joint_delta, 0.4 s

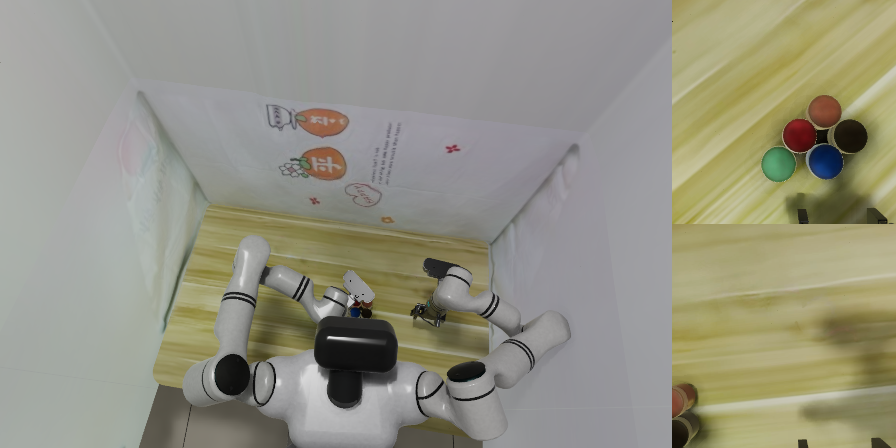R joints 33 78 -117 -120 -114 -102 253, 223 -234 112, -1 0 -100, -18 -98 0, 56. L joints -81 -100 156 104 117 71 -249, 210 4 73, 10 -10 -99, -71 -70 0, 53. Camera -45 16 1280, 43 2 -90, 6 -100 0

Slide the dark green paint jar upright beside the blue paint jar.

R500500500500500500500501 L525514476488493508532501
